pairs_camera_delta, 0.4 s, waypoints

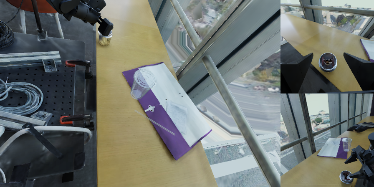R -170 -345 657, 40 -19 90, 70 70 -16, 86. Camera 518, 33 -52 -79

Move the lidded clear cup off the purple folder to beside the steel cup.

position x=+57 y=+102 z=-35 rotation rx=-2.6 ry=+8.7 rz=+9.8 grip=+1
